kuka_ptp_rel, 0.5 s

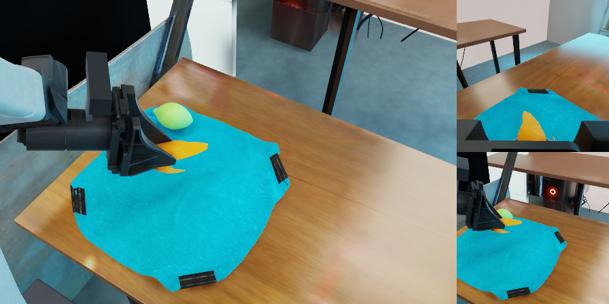R joints 46 108 56 -21 73 72, 343 137 77, 75 -60 -28, -63 -78 1, 35. Camera 52 -203 610, 50 38 -77, 60 -80 0

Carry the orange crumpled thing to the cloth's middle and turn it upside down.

PTP_REL {A1 -4.71, A2 -3.39, A3 3.76, A4 -8.13, A5 -14.20, A6 3.50}
GRIP(31.6)
